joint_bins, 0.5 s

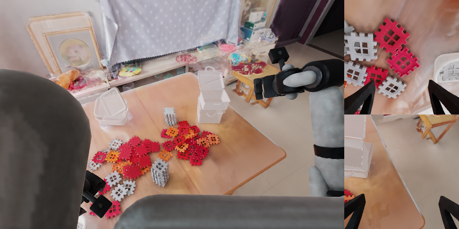R joints -3 23 10 -139 35 89 19, 546 -271 318, 73 -13 -68, 2 -98 21, 89. L joints -36 93 -83 -119 -36 1 -34, 240 323 91, -1 -5 -100, -87 50 -2, 65. Torso joints 700. Base. Camera 63 61 681, 69 1 -72, 2 -100 0

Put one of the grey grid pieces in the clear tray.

128 128 128 128 128 128 128 253 127 104 139 129 127 129 112 190 128 128 128 128
